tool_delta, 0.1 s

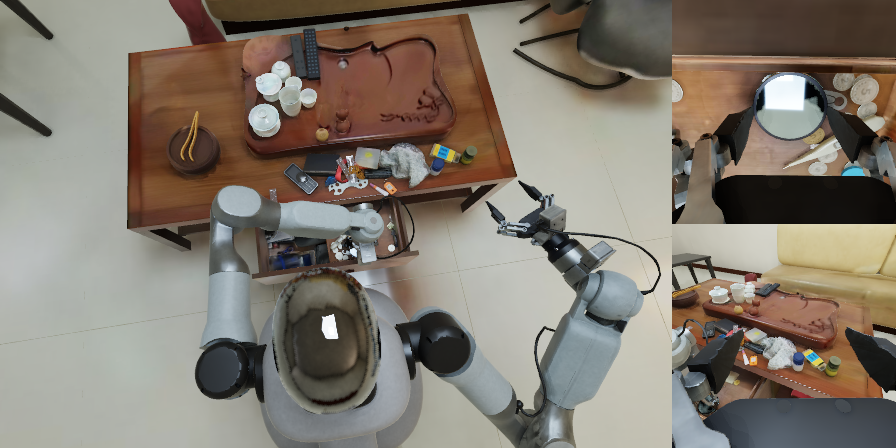R 393 790 285, -50 25 83, 85 -2 52, 92. L 81 1242 238, 0 100 0, -99 -1 -14, 70. Camera 1398, 0 97 25, 100 0 0

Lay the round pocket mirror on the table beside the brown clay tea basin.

L496499468500500499487
